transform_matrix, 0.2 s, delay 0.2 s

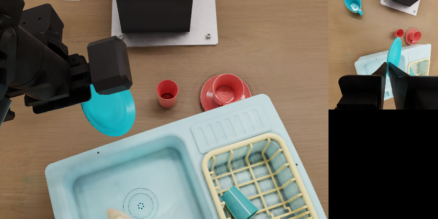R 315 -101 249, -11 24 -96, -14 96 26, 2. Camera 539 11 787, -36 1 -93, 2 100 0
matrix: -0.984 -0.138 -0.109 0.315 -0.162 0.956 0.245 -0.101 0.070 0.258 -0.963 0.249; gripper: 0.002

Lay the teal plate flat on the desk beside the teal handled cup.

matrix: -0.974 -0.141 -0.177 0.305 -0.202 0.896 0.395 -0.142 0.103 0.420 -0.901 0.183; gripper: 0.000
